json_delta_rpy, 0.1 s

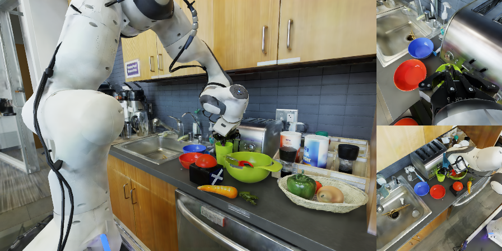R 654 30 120, 48 48 -73, 71 -70 1, 13. Camera -118 -438 382, 73 66 -19, 67 -74 -4

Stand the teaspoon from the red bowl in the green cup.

{"arm": {"grip": 0.03}}
